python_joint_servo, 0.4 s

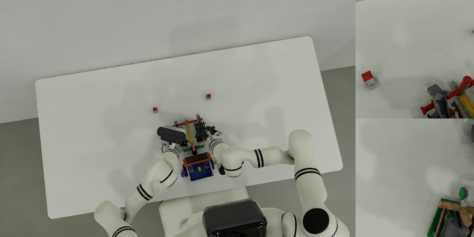R joints 55 106 -147 -98 22 78 -105, 365 -44 74, 48 12 -87, -25 97 0, 13. L joints -32 -110 128 98 -20 -73 -36, 364 51 74, 43 -24 -87, -49 -87 0, 13. Camera 222 81 1385, 16 -3 -99, -25 -97 -1
right.servo_j([0.963, 1.848, -2.564, -1.709, 0.389, 1.358, -1.835])
right.gripper.move(0.013)
left.servo_j([-0.562, -1.927, 2.234, 1.719, -0.357, -1.268, -0.624])
left.gripper.move(0.013)

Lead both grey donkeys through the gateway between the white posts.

right.servo_j([0.992, 1.834, -2.530, -1.630, 0.432, 1.299, -1.888])
right.gripper.move(0.000)
left.servo_j([-0.620, -1.920, 2.188, 1.629, -0.409, -1.229, -0.584])
left.gripper.move(0.000)
